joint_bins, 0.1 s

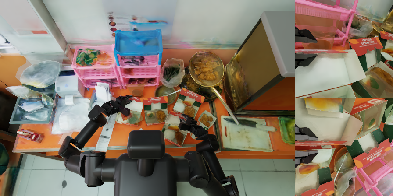R joints 35 -37 -8 -129 23 13 36, 375 -263 79, 71 39 -59, 70 -36 62, 23. L joints -16 46 -34 -104 -28 -2 -31, 511 125 110, 61 -62 -50, -56 10 -82, 24. Camera -33 -9 1300, 42 0 -91, 1 -100 0

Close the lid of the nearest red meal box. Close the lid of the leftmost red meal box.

128 128 128 128 128 128 128 57 128 128 128 128 128 128 128 57
